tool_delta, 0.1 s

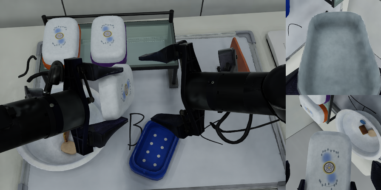R 15 473 303, -77 52 38, 17 73 -66, 99. L -50 461 280, 72 44 54, -7 -72 69, 77. Camera 729, -1 85 52, 100 1 0

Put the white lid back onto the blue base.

R482496516505495510501 L500500500500500500489
